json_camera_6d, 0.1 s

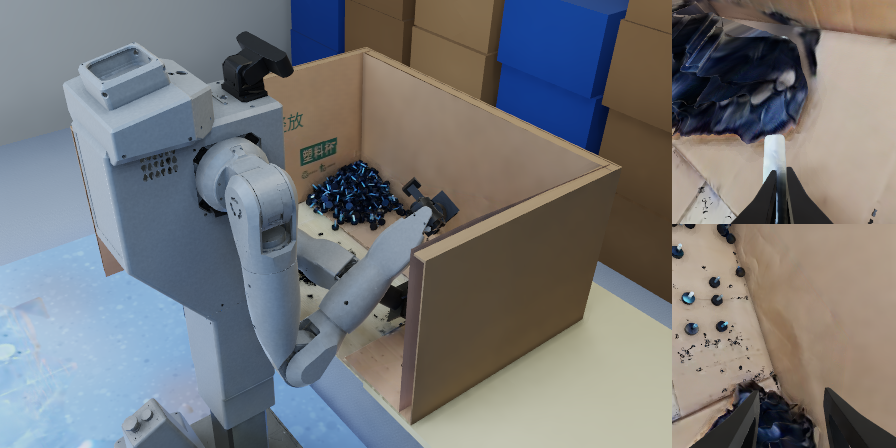R 270 -28 1820, 31 -4 95, 71 -65 -26, 40. L 237 238 1860, 85 45 27, -29 83 -47, 6. Camera 1305, 0 -83 -56
{"right": {"position": [0.270, -0.028, 1.820], "rotation": [-0.631, -0.757, 0.170, 0.712, -0.652, -0.262], "gripper": 0.040}, "left": {"position": [0.237, 0.238, 1.860], "rotation": [0.437, -0.326, -0.838, -0.288, 0.832, -0.474], "gripper": 0.006}}

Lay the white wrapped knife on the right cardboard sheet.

{"right": {"position": [0.269, -0.029, 1.821], "rotation": [-0.631, -0.758, 0.165, 0.714, -0.650, -0.261], "gripper": 0.040}, "left": {"position": [0.252, 0.252, 1.838], "rotation": [0.465, -0.308, -0.830, -0.377, 0.779, -0.501], "gripper": 0.001}}
